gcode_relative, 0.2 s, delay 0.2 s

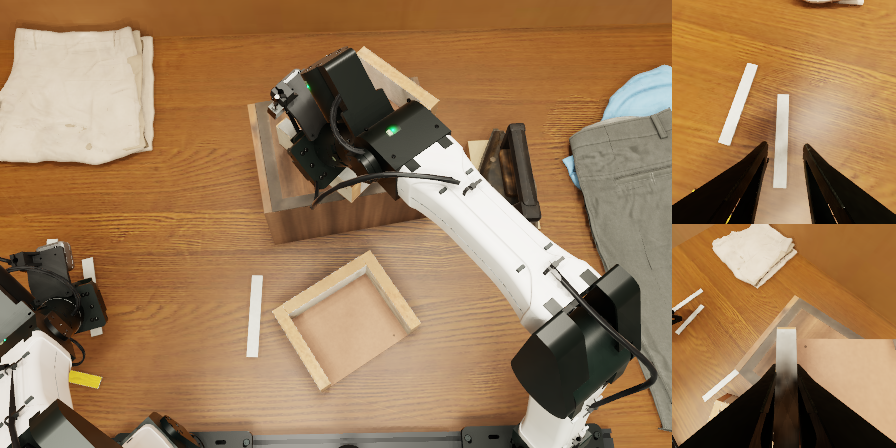R 395 62 224, 41 45 -80, 72 -69 -2, 18. L 237 415 54, 53 12 -84, 25 -97 2, 38. Camera 27 23 907, 35 0 -94, -2 -100 -1

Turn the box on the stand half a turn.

T1 G91 G1 X12.8 Y1.2 Z-3.2 A-0.3 B0.4 C-11.9 S0.0
T2 G91 G1 X0.0 Y0.0 Z0.0 A0.0 B0.0 C0.0 S37.1
